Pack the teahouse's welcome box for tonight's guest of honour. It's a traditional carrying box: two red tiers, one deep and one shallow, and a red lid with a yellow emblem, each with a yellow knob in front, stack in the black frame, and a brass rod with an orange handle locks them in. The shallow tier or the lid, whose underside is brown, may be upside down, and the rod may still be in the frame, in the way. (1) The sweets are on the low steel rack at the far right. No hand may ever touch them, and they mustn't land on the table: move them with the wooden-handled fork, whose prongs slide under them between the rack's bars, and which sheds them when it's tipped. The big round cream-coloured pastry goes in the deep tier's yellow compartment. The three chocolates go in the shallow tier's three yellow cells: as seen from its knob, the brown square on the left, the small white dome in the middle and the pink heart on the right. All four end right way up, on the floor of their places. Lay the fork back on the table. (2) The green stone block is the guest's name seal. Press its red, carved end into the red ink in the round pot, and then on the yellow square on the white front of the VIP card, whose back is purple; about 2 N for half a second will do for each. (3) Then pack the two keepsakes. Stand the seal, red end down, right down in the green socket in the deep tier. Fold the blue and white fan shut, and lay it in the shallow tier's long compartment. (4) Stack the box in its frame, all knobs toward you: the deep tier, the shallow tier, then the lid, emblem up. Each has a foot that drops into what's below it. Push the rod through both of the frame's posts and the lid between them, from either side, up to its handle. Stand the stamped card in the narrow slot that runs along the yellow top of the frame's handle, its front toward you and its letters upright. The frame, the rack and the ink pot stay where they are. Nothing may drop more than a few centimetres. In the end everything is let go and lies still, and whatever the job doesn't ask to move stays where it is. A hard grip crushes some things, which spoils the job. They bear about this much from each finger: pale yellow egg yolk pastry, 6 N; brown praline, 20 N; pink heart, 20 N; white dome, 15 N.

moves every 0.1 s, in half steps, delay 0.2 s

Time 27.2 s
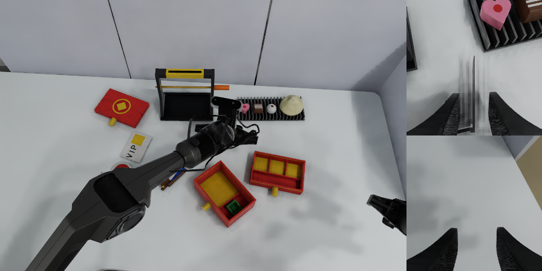C560 R601670298518594528585499447035 L519701370520581555596494473025

L502514502
L500514500
L500512500
L500512500
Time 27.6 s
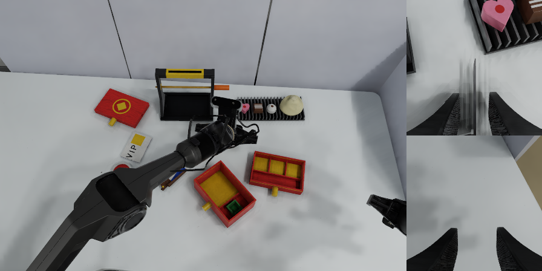C560 R601670298518594528585499447035 L519701371521581555596494473025

L500512500
L498512498498500502475
L498508498500500500475
L498504500500500500490
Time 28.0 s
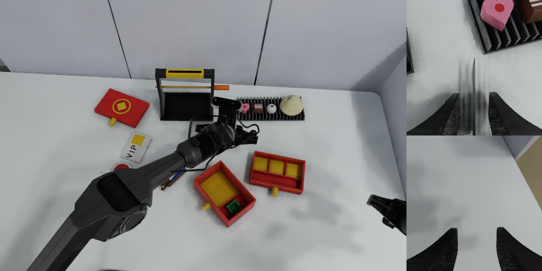C560 R601670298518594528585499447035 L519703371521581555596494473011

hold
hold
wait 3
L500488498
L500474496
